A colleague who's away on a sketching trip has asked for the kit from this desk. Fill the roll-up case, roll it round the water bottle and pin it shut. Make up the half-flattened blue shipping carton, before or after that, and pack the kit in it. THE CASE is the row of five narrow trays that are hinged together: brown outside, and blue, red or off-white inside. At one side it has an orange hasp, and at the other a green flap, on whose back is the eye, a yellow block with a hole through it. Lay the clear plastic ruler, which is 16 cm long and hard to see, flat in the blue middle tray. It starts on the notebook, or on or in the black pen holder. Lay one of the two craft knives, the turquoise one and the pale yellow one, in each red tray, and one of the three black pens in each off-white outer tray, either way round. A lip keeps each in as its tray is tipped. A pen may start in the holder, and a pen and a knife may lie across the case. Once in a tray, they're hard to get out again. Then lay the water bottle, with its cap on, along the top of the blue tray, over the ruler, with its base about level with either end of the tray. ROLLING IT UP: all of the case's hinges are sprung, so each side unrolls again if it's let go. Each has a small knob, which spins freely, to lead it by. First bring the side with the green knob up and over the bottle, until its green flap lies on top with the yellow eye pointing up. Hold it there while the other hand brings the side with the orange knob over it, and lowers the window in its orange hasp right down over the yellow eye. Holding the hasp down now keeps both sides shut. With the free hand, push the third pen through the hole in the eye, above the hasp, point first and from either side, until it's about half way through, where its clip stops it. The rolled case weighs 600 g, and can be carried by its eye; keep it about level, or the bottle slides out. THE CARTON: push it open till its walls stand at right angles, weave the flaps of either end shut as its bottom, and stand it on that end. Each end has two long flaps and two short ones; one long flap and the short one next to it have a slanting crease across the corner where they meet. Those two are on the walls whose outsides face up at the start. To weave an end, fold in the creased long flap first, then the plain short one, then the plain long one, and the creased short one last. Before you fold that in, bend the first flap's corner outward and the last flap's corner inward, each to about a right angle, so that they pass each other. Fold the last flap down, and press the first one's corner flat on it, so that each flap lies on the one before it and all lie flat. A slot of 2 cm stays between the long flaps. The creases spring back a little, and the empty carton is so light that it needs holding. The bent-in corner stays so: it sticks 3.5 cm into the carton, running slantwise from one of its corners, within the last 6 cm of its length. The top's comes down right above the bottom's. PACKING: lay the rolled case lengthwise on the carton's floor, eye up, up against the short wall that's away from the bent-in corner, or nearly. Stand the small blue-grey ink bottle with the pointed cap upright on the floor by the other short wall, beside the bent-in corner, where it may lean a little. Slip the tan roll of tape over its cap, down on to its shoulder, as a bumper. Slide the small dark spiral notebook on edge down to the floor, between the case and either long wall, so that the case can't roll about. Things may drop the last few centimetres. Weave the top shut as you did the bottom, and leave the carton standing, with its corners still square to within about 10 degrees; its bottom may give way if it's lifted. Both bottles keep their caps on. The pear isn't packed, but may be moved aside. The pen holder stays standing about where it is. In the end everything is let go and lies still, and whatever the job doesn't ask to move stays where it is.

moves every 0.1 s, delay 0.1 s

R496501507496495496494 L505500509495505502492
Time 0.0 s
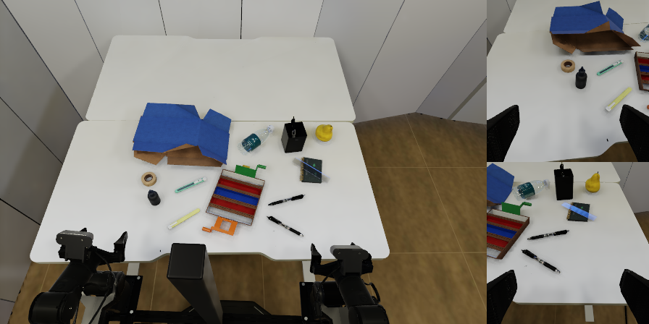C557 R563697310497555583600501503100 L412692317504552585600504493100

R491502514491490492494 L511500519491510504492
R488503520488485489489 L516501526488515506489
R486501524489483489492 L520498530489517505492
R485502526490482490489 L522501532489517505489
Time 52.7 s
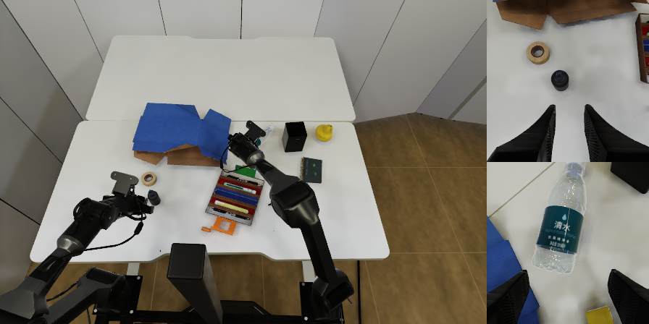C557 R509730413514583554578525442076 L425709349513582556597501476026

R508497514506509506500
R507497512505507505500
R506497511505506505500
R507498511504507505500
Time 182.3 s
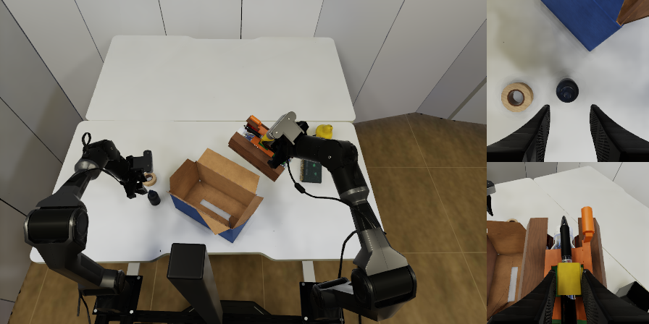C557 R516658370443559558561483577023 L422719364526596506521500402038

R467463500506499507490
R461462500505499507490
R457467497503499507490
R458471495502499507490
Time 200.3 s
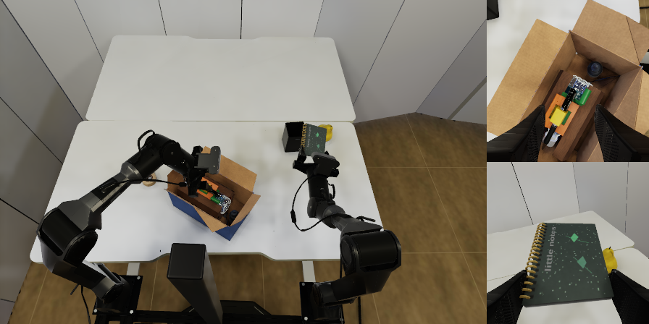C557 R560696389506518598597521491076 L477692357542589515498518402048

R483492492495496509500 L471494511501494500509
R480490491495496511500 L467496511501493500509
R475489489495495513500 L460497513501492500500
R482490493496496510500 L470498509500494500500
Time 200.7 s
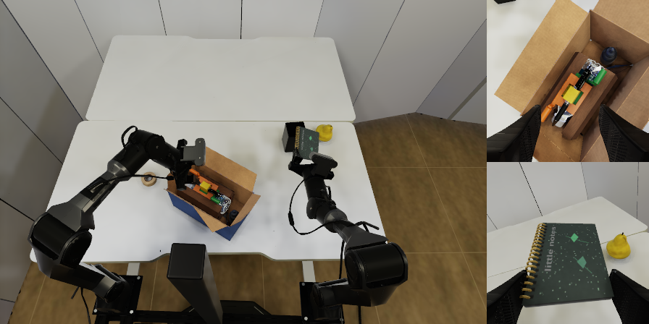C557 R554696386499525597595530493076 L467691363540589521506520402056

R482490492496496510500 L470497509500494500508
R479489491495495510500 L467497510500493500508
R474489488494494511500 L460497512500492500500
R481490492496496509500 L470497508501494500500
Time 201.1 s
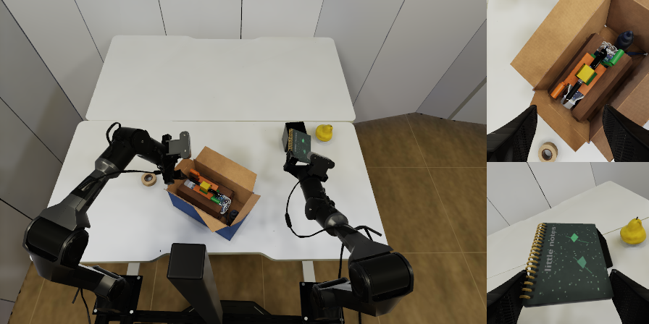C557 R548695383491530595591540496076 L456691368538589525515520403064

R481491492495496509500 L470497507501494500505
R478490490494495510500 L467497509501494500505
R475488488493494512500 L461497513501492500500
R480489491495496509500 L472497508500494500500
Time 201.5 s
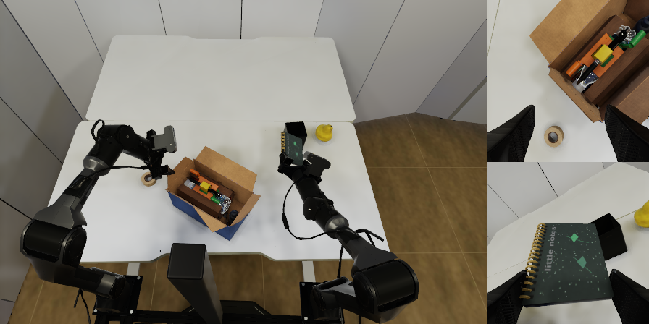C557 R541694379484535592587549497076 L446691372535589529523522405068

R480490491494496509500 L472499508500494500500
R478489489493495509500 L468502511501493500500
R474489487492494510500 L461504514501491500500
R481490491495495507500 L472504511501493500500
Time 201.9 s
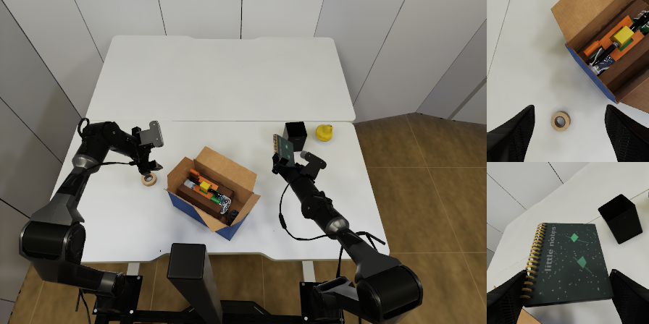C557 R535693376476541588582558496076 L435691376532589532531522408069

R480490490494494507500 L476513510498494500500
R477489488493494508500 L476521511496495500500
R473488486491493509500 L473529512494495501500
R472488485490493510500 L475535510493495501505
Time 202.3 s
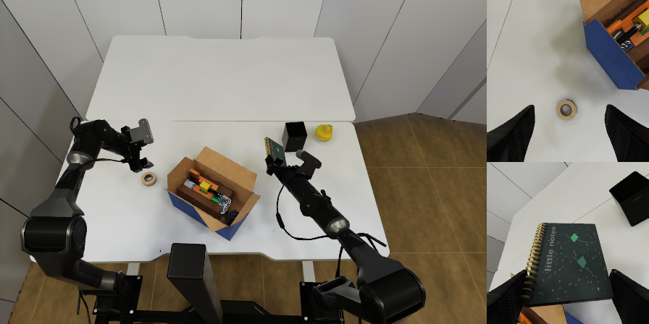C557 R528692373468545583577564495076 L427696380529590532537520409069

R472488485489494509500 L480538508493496501505
R472488484489493508500 L482540506493497501500
R481490489492495505500 L488527504495498500500
R481491489493494505500 L488528504495498500500
